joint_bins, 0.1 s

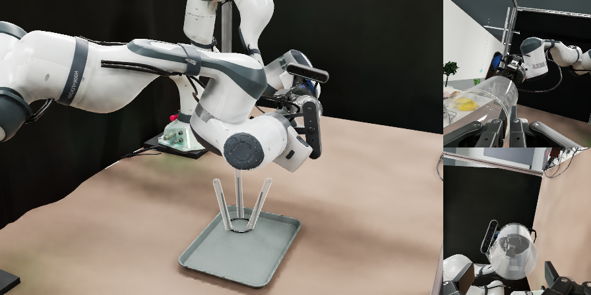R joints -16 42 56 -92 64 134 -37, 596 0 392, -9 99 -15, 19 -13 -97, 88. L joints -15 12 -3 -126 -116 104 131, 548 121 379, 19 -98 11, -96 -16 21, 8. Camera 954 -1038 767, -43 82 -38, 88 47 0

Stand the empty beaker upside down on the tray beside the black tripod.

128 128 128 128 128 128 128 255 129 128 127 128 128 128 128 1
